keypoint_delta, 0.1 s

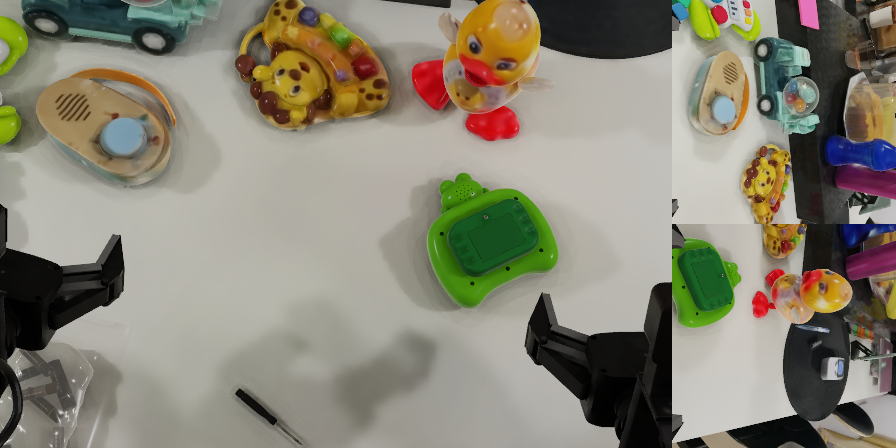R 225 794 184, -1 59 81, 100 1 0, 107. L -232 784 245, 19 56 81, 97 4 -26, 107. Camera 954, 0 96 29, 100 0 0

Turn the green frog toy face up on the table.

R502500503492506492492500506 L497500501507496497508499503
